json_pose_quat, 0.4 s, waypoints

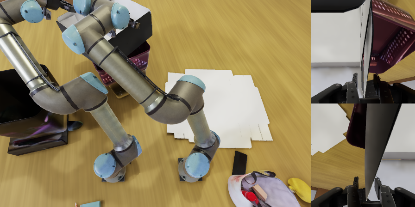R 632 76 581, 59 -47 -66, 63 78 1, 33. L 764 406 581, 59 -48 -65, 63 77 0, 33. Camera -110 -25 1092, 48 0 -88, 0 -100 0
{"right": {"position": [0.632, 0.076, 0.581], "rotation": [0.391, 0.304, 0.858, -0.135], "gripper": 0.033}, "left": {"position": [0.764, 0.406, 0.581], "rotation": [0.394, 0.306, 0.855, -0.140], "gripper": 0.033}}

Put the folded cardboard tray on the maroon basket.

{"right": {"position": [0.605, 0.089, 0.619], "rotation": [0.439, 0.295, 0.835, -0.153], "gripper": 0.068}, "left": {"position": [0.737, 0.419, 0.618], "rotation": [0.415, 0.301, 0.846, -0.149], "gripper": 0.068}}
